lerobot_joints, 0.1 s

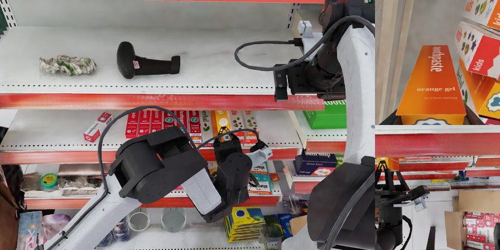R joints -12 77 98 -84 -5 -10, 274 -272 307, 47 -1 -88, -1 -100 1, 97. L joints -62 140 71 72 -62 77, 378 -155 87, 100 1 2, 2 -27 -96, 41. Camera -223 -16 702, 72 -4 -69, -4 -100 2
{"right_j1.pos": -11.9, "right_j2.pos": 76.7, "right_j3.pos": 97.8, "right_j4.pos": -83.8, "right_j5.pos": -5.2, "right_j6.pos": -10.4, "right_grip.pos": 99, "left_j1.pos": -61.7, "left_j2.pos": 140.4, "left_j3.pos": 70.9, "left_j4.pos": 72.5, "left_j5.pos": -61.9, "left_j6.pos": 77.1, "left_grip.pos": 42}

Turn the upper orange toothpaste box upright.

{"right_j1.pos": -11.9, "right_j2.pos": 76.7, "right_j3.pos": 97.8, "right_j4.pos": -83.8, "right_j5.pos": -5.2, "right_j6.pos": -10.4, "right_grip.pos": 100, "left_j1.pos": -62.2, "left_j2.pos": 138.5, "left_j3.pos": 69.1, "left_j4.pos": 75.1, "left_j5.pos": -62.3, "left_j6.pos": 40.3, "left_grip.pos": 37}
